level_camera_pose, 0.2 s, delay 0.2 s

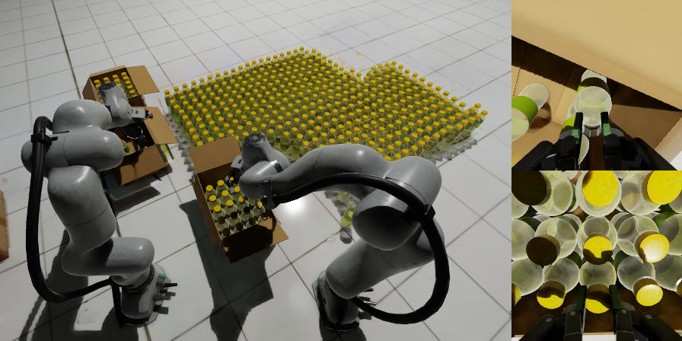R -7 926 558, -1 100 0, -41 -1 91, 30. L -580 933 851, 0 100 0, 84 0 -54, 25. Camera 1104, 0 80 59, 100 0 0
R498731389499600500459499591030 L355733463500600500584500446025

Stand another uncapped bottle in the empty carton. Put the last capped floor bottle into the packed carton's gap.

R498733390500600500459500591000 L355733464500600500584500446000
